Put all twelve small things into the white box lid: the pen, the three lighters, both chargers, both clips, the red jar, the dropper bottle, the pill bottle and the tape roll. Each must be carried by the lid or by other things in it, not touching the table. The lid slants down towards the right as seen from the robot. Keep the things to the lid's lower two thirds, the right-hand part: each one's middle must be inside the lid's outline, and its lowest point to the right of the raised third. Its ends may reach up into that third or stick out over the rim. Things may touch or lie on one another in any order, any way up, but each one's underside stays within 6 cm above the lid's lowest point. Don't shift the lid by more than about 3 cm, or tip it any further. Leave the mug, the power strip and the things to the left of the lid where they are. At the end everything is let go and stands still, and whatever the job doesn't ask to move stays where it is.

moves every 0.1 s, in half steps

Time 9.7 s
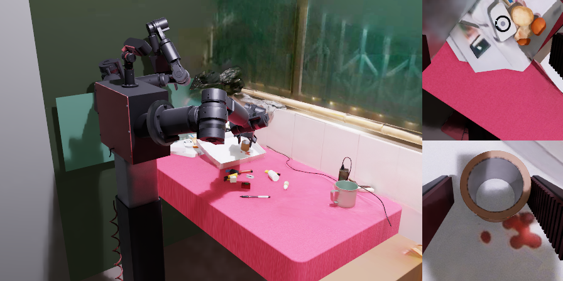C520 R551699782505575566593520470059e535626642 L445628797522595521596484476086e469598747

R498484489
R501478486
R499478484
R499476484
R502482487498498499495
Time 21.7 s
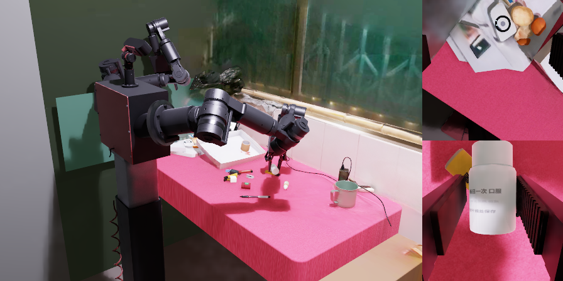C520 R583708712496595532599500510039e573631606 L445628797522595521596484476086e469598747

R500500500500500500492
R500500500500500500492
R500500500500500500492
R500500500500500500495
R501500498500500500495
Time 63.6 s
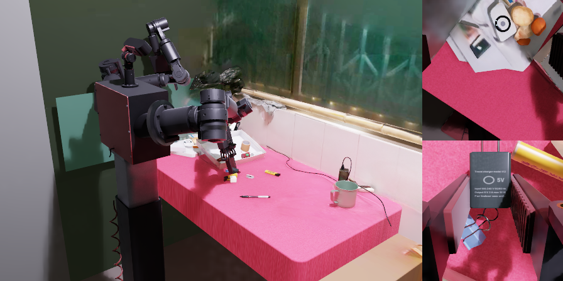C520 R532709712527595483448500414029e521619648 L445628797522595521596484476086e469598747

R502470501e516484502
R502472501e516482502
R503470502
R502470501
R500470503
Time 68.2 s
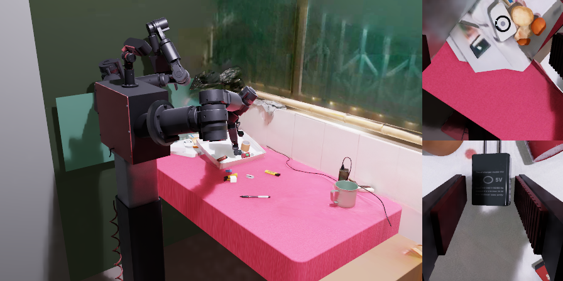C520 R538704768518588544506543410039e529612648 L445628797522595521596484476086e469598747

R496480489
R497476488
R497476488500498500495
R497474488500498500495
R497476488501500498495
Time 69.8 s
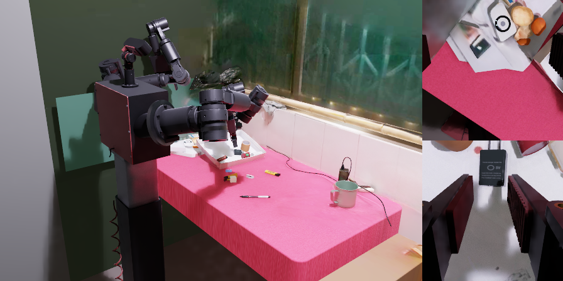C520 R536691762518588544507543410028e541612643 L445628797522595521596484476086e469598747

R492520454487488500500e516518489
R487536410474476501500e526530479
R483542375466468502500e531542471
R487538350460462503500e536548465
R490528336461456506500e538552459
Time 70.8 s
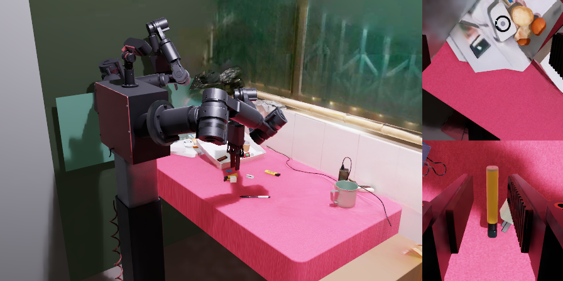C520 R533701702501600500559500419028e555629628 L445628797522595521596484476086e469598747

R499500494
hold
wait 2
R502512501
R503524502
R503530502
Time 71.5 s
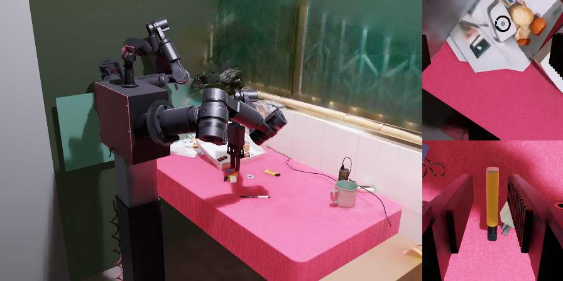C520 R533703702501600501559500419028e555630628 L445628797522595521596484476086e469598747

R502520501
R500520500
R500524500
R500530500
R500530500
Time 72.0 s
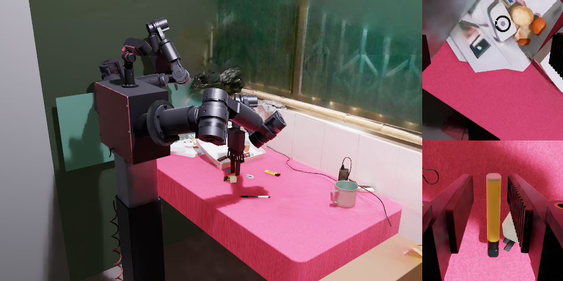C520 R533709703501600501559500419028e554633627 L445628797522595521596484476086e469598747

R500524497
R500516497
R500508500500500500495
R500504500500500500495
R500500500500500500492
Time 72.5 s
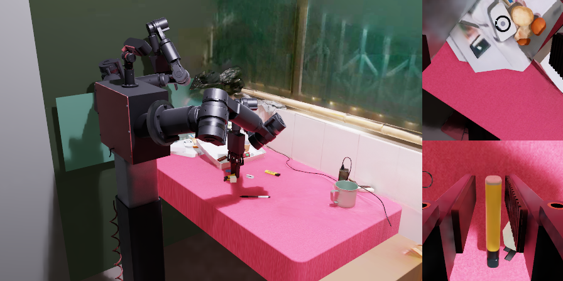C520 R533712703501600501559500419023e554634626 L445628797522595521596484476086e469598747

R500500500500500500492
R500500500500500500492
R500500500500500500492
R500500500500500500493
R500500500500500500494
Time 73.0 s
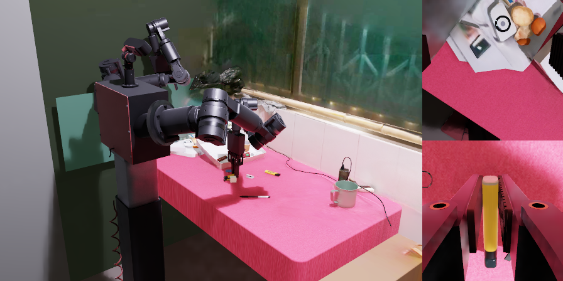C520 R533712703501600500559500419012e554634626 L445628797522595521596484476086e469598747

R500500500500500500495
R500500500500500500495
R500500500500500500495
R500494500500500500506
R500488500
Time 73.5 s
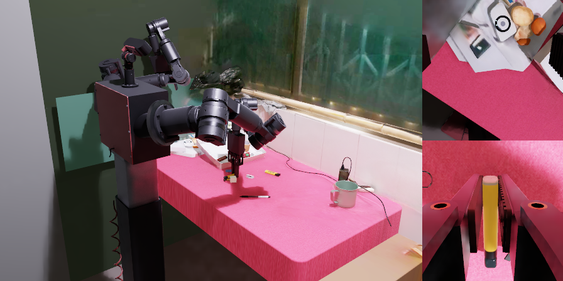C520 R533712703501600500559500419011e554634626 L445628797522595521596484476086e469598747

R500480500
R500474500
R500472500
R500470500
R500480503
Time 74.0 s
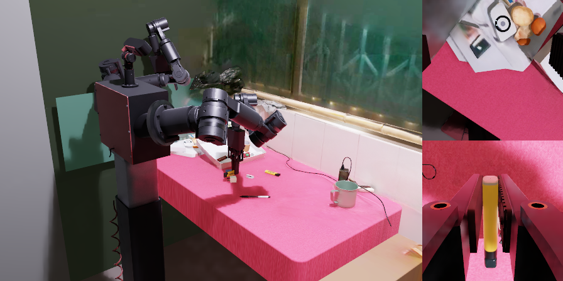C520 R533707702501600500560499420011e554632627 L445628797522595521596484476086e469598747

R499482504
R499476504
R500470507
R498472506
R499484504
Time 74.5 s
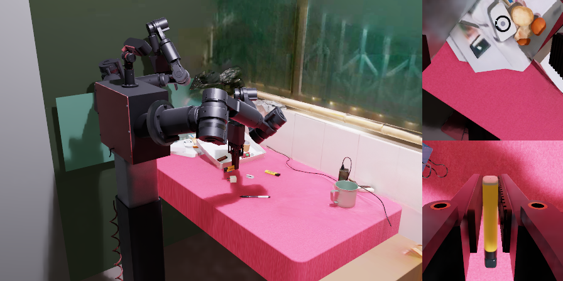C520 R533701703501600500560499420011e554629629 L445628797522595521596484476086e469598747

R499494502
hold
hold
R500500507502504501500e499500502
R495500526505514504500e492496507
R490498550509526504500e486492515
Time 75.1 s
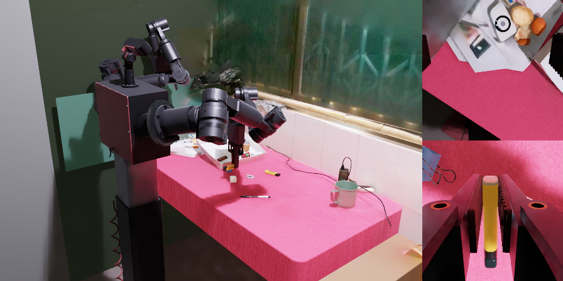C520 R533700707500600502553502415011e553628630 L445628797522595521596484476086e469598747

R485494571512536507500e480488520
R482492588514546511500e474484525
R482490598516552512500e470482530
R480490604516556515500e467480531
R478490606515560516500e465478531
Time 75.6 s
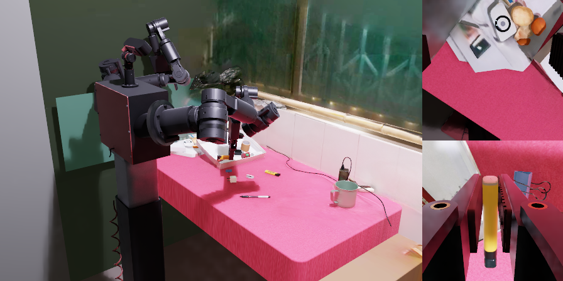C520 R529698729494599516512517402011e547624636 L445628797522595521596484476086e469598747

R478488603514560518500e460476530
R478490596514558518500e461478529
R480492587513556520500e464480525
R482494578511550518500e466480522
R484496565508544516500e468480519
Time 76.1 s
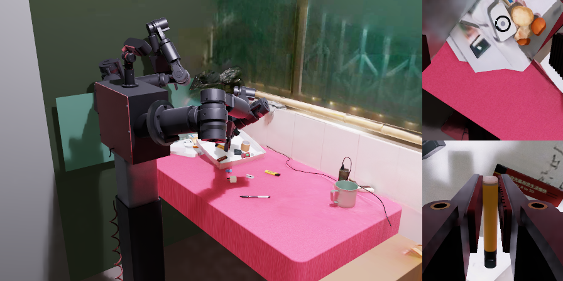C520 R524696755491594533452525416011e537618644 L445628797522595521596484476086e469598747

R486498549508536513500e474484515
R488498533504526511500e483492510
R494498521504514505500e487492508
R496500509e495498504
hold
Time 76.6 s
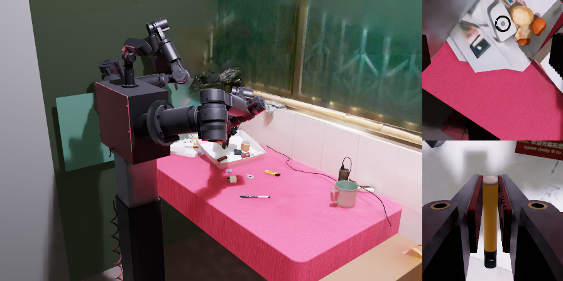C520 R522695762491592538436524427011e533616646 L445628797522595521596484476086e469598747

hold
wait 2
R500506500
R499512502
R498520503
R498526506
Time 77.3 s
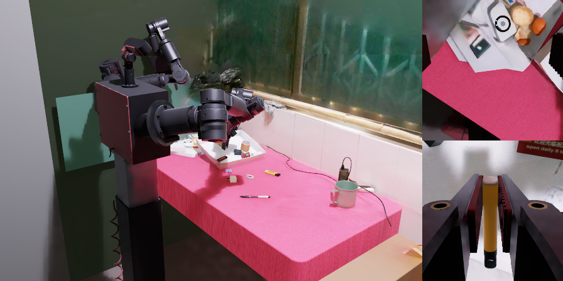C520 R522698763491592539437525427011e532616646 L445628797522595521596484476086e469598747

R499528504
R498528503
R498524503e483486510
R498518503e484484508
R502508501498500499514e487490508
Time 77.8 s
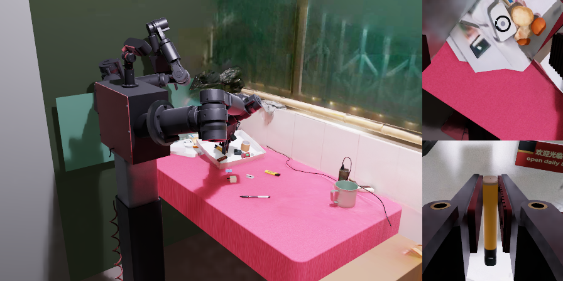C520 R522704764491592538436524427012e530615647 L445628797522595521596484476086e469598747

R500502500499500502513
R497500500499500502510
hold
hold
hold
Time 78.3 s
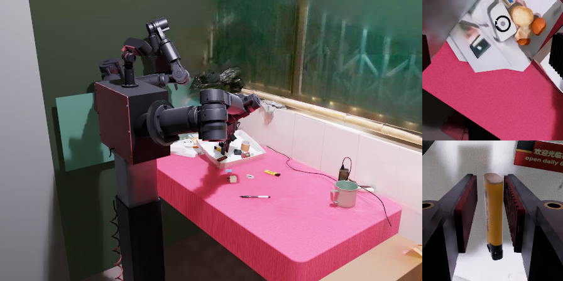C520 R522704764491592537436523426021e529614648 L445628797522595521596484476086e469598747

hold
R501490496
R503478490
R506474489501498498522
R504474491501498498522
R503486492500500500516
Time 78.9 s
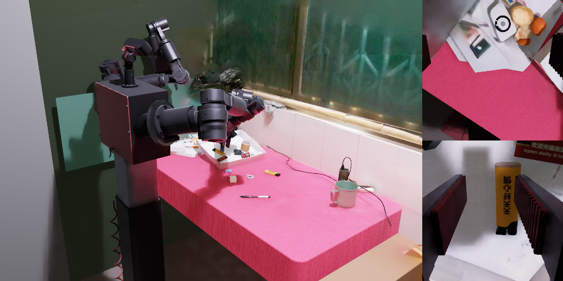C520 R522698762491592538437525426039e533616646 L445628797522595521596484476086e469598747

R502486494500500500505
R504478491
R504472491
R506474489
R503474490
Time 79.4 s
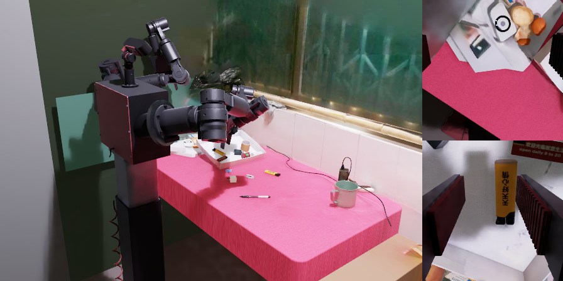C520 R522692760491592538437524426041e537617644 L445628797522595521596484476086e469598747

R506474489
R506474489
R503474490
R502484494
R503496500
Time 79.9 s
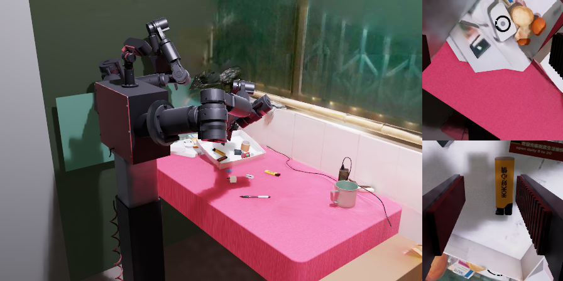C520 R523687758491592539437525426041e540617643 L445628797522595521596484476086e469598747

hold
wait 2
R499504492498496499500e501504498
R497518468494486491500e502516494
R496536435487476480500e504532488
R500548406480466473500e503544482
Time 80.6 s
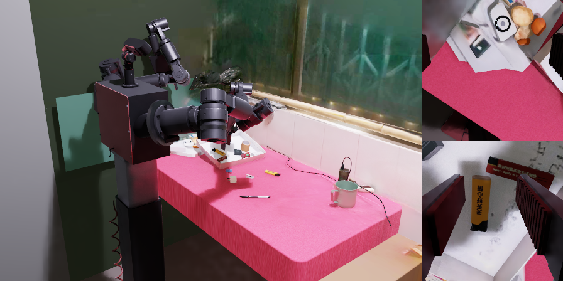C520 R523692748495595531450525417041e541622640 L445628797522595521596484476086e469598747

R506550385478460469500e503554475
R511548371476456465500e507562468
R515540362475456464500e502564464
R521530361475460467500e501564461
R522518367475464469500e500560460
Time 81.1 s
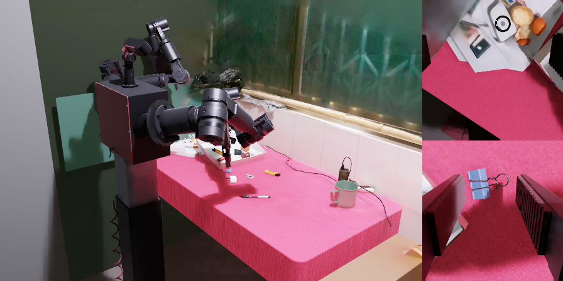C520 R527702713518598512493513401041e542636632 L445628797522595521596484476086e469598747

R519508380479468474500e497554463
R515500399483474480500e498546466
R512500420486484485500e497534473
R507500453494492491500e498520483
R503500482e500508493
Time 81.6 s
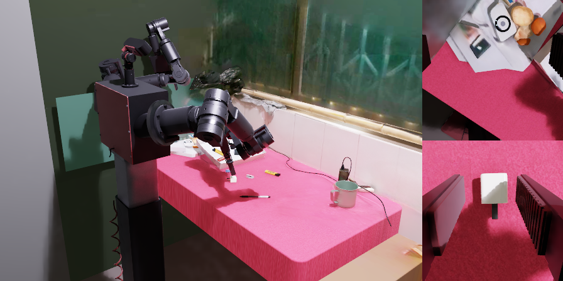C520 R530702692531595504511501401041e541646626 L445628797522595521596484476086e469598747

hold
hold
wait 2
R500508500500498500500
R499516502500496500500
R500524500
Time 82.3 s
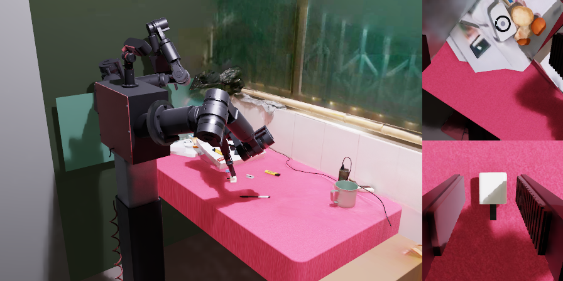C520 R530704692531595505513501401041e542646625 L445628797522595521596484476086e469598747

R500528500
R500530500
R500528500
R500522497
R500518497
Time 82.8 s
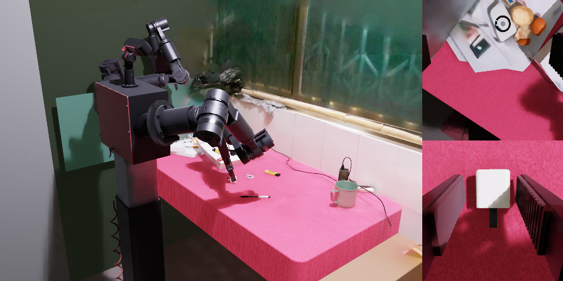C520 R531711692531595505514501401041e541649622 L445628797522595521596484476086e469598747

R500510500499500502495
R500502500500500500495
R500500500500500500495
R500500500500500500492
R500500500500500500492
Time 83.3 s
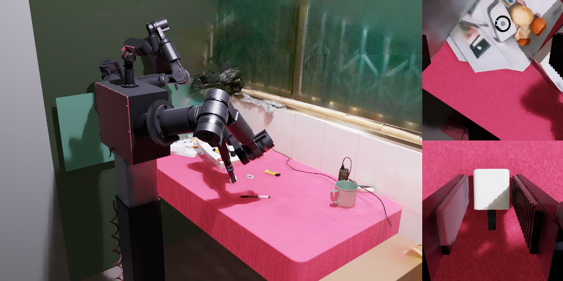C520 R531712692531595505513500401032e541649622 L445628797522595521596484476086e469598747

R500500500500500500492
R500500500500500500492
R500500500500500500492
R500500500500500500492
R500500500500500500495
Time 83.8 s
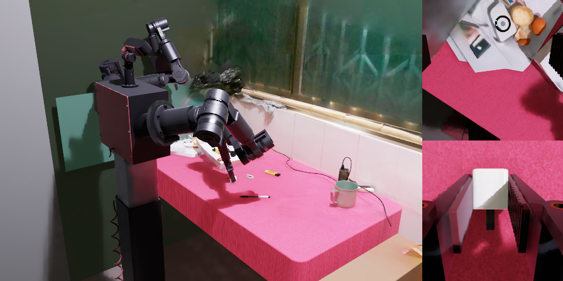C520 R531712692531595505513500401025e541649622 L445628797522595521596484476086e469598747

R500500500500500500495
R500494500500500500506
R500488500
R502486501
R500486500
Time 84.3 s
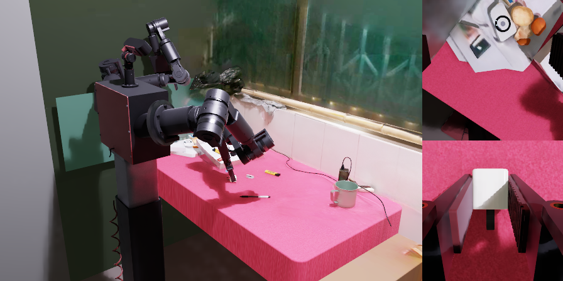C520 R531711692531595504514500401025e541649622 L445628797522595521596484476086e469598747

R500480500
R500474503
R500470503
R500470503
R500470507
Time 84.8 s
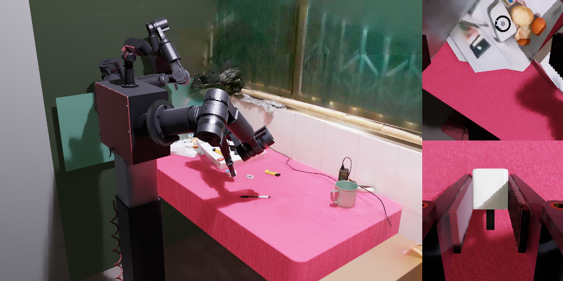C520 R530705692531595504514500401025e542647624 L445628797522595521596484476086e469598747

R500474510
R500474513
R500474513
R500474513
R499474514
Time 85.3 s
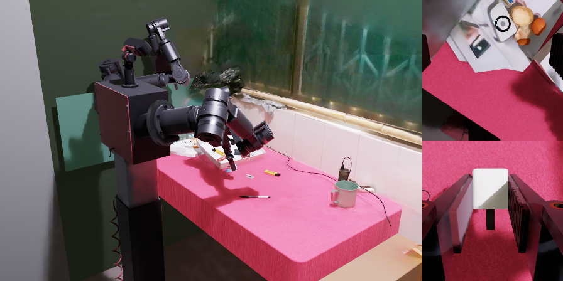C520 R531697695532595505514500401025e541642628 L445628797522595521596484476086e469598747

R501474516
R501474516
R500484510
R498494503
hold
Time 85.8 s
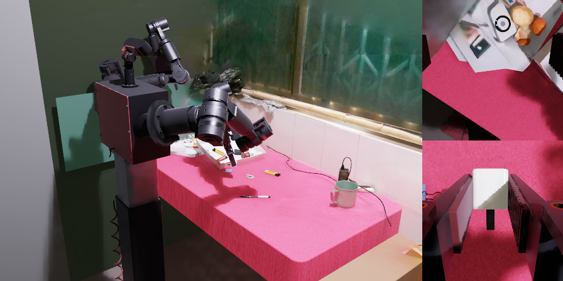C520 R531693697532595505514500401025e541639631 L445628797522595521596484476086e469598747

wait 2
R499500504500498500500e499498502
R498504516499492502500e500496503
R496508532499486504500e499492504
R494510548502480507500e500492507
R491510563504474508500e498488509
